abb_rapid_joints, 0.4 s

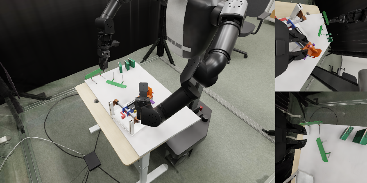R joints -74 -72 101 -93 82 -45 15, 395 -418 124, 22 5 -97, -21 98 1, 20. L joints -73 26 -130 -54 56 -44 -60, 338 30 164, -49 -69 -53, -81 59 -2, 27. Camera 788 645 964, -40 -59 -70, -83 56 0
T_ROB_R: MoveAbsJ [-73.6,-72.3,101.0,-93.1,82.3,-44.8,15.0], vmax, fine, tool0;
T_ROB_R: g_MoveTo 20.3;
T_ROB_L: MoveAbsJ [-73.1,26.0,-129.8,-53.9,55.7,-43.6,-60.0], vmax, fine, tool0;
T_ROB_L: g_MoveTo 26.7;

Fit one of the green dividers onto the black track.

T_ROB_R: MoveAbsJ [-73.0,-72.0,102.4,-85.4,89.7,-42.2,5.4], vmax, fine, tool0;
T_ROB_R: g_MoveTo 21.1;
T_ROB_L: MoveAbsJ [-73.1,25.9,-129.6,-53.8,55.8,-43.9,-60.0], vmax, fine, tool0;
T_ROB_L: g_MoveTo 27.2;
